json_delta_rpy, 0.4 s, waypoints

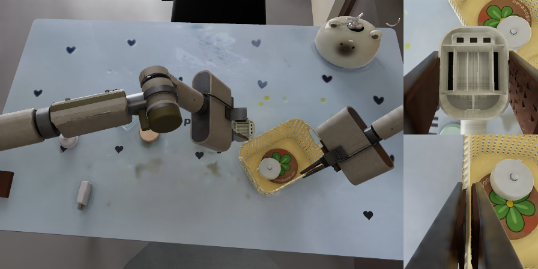R 426 -260 85, -26 59 -76, 86 51 11, 2. L 509 -98 145, 9 -52 -85, -100 -2 -10, 41. Camera 196 -57 849, 39 7 -92, 5 -100 -5

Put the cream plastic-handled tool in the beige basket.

{"right": {"position": {"x": -0.1, "y": -0.2, "z": -0.1}, "grip": 0.00}, "left": {"position": {"x": -11.1, "y": -108.1, "z": -14.6}, "rotation": {"roll": -0.6, "pitch": -4.0, "yaw": 2.5}, "grip": 0.33}}
